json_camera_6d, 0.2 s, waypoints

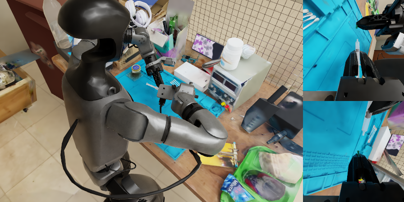R 116 -8 855, 9 8 99, 25 -97 6, 3. L 40 -48 876, 36 93 -5, -16 1 -99, 9. Camera 688, 0 -66 -75
{"right": {"position": [0.116, -0.008, 0.855], "rotation": [-0.964, -0.244, 0.110, 0.251, -0.967, 0.055], "gripper": 0.003}, "left": {"position": [0.040, -0.048, 0.876], "rotation": [0.918, -0.364, -0.156, -0.164, 0.011, -0.986], "gripper": 0.009}}

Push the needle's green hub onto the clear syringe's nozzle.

{"right": {"position": [0.120, -0.024, 0.852], "rotation": [-0.966, -0.231, 0.113, 0.231, -0.973, -0.014], "gripper": 0.000}, "left": {"position": [0.041, -0.048, 0.876], "rotation": [0.914, -0.373, -0.159, -0.166, 0.012, -0.986], "gripper": 0.000}}
